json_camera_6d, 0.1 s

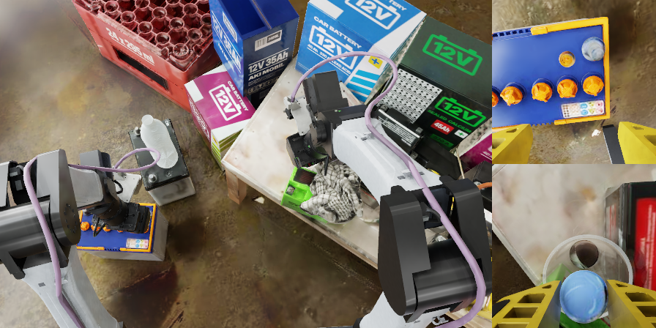R 124 -29 837, -11 11 99, 92 -37 14, 30. L -280 135 955, 2 35 94, 99 12 -7, 61. Camera 892, 0 -35 -94
{"right": {"position": [0.124, -0.029, 0.837], "rotation": [-0.379, -0.924, 0.061, 0.919, -0.367, 0.144], "gripper": 0.030}, "left": {"position": [-0.280, 0.135, 0.955], "rotation": [0.141, -0.928, 0.345, 0.990, 0.124, -0.072], "gripper": 0.061}}

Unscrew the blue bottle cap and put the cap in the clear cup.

{"right": {"position": [0.125, -0.025, 0.854], "rotation": [-0.386, -0.920, 0.068, 0.916, -0.373, 0.149], "gripper": 0.019}, "left": {"position": [-0.287, 0.138, 0.956], "rotation": [0.146, -0.922, 0.358, 0.989, 0.134, -0.058], "gripper": 0.060}}
